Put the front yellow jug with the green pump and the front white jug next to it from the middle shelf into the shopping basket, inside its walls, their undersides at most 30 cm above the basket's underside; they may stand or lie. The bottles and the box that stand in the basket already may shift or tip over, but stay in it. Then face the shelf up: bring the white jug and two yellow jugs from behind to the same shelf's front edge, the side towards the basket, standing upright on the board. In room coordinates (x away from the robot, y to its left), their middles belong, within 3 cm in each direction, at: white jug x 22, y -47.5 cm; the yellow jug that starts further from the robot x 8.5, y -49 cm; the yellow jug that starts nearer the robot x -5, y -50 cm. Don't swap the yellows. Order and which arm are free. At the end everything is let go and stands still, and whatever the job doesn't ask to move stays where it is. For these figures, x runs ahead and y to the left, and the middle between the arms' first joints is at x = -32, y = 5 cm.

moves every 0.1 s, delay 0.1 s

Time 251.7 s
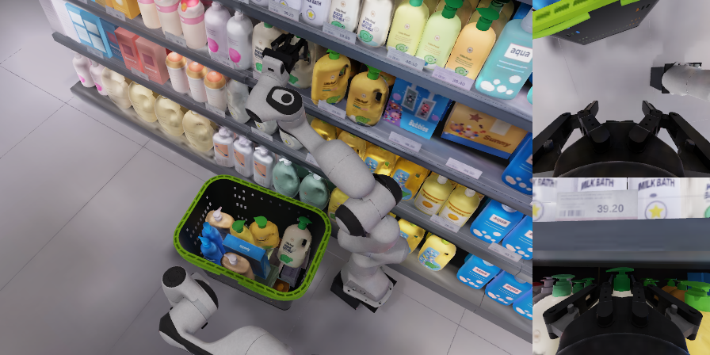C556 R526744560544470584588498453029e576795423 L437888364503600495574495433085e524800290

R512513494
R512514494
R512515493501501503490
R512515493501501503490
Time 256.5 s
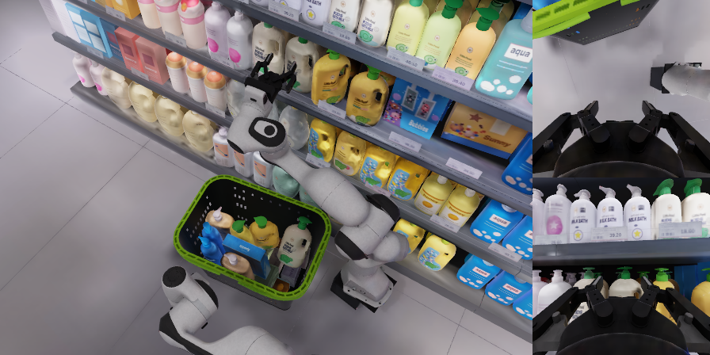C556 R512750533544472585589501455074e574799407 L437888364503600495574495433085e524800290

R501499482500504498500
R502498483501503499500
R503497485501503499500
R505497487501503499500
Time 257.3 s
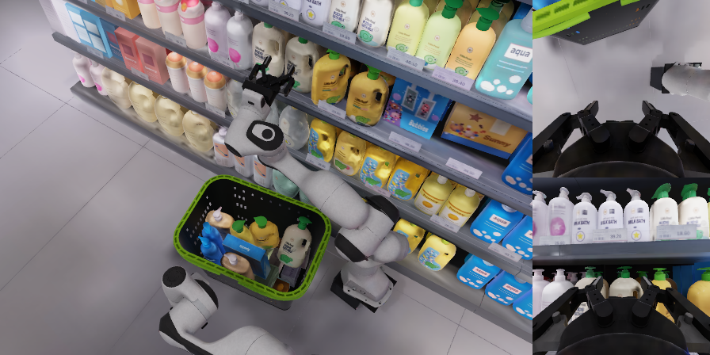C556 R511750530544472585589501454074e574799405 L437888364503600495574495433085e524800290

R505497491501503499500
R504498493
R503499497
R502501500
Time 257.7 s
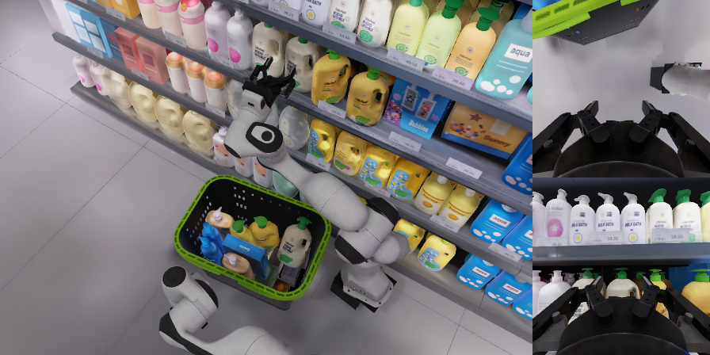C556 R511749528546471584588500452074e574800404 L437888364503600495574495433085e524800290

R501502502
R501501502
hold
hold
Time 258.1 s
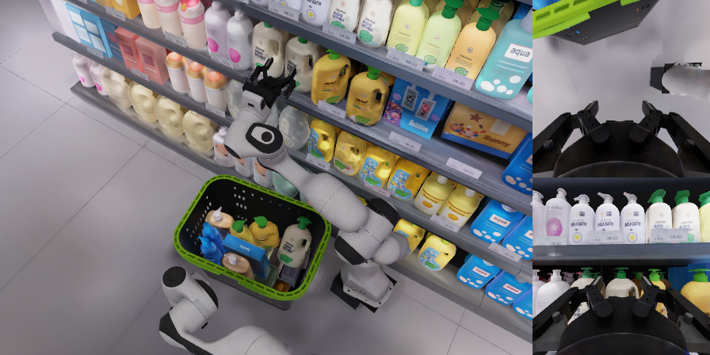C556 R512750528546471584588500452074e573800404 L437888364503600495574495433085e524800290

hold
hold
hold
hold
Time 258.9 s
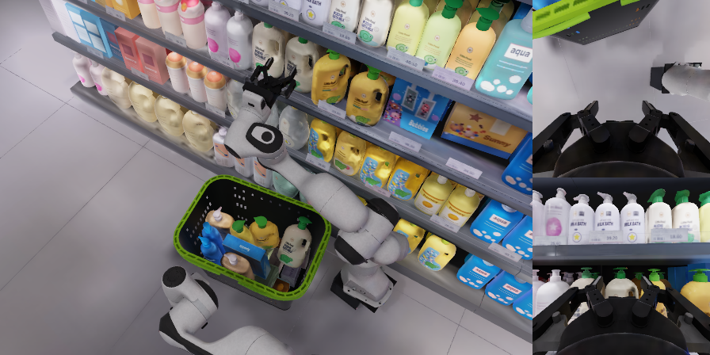C556 R512750528546471584587500452074e574800404 L437888364503600495574495433085e524800290

hold
hold
hold
hold
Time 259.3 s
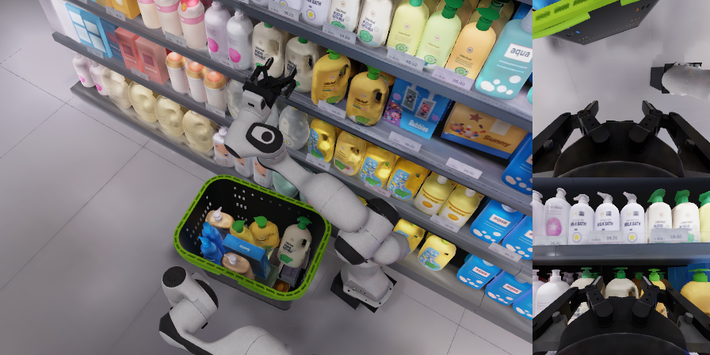C556 R512750528546471584587500452074e574800404 L437888364503600495574495433085e524800290

done
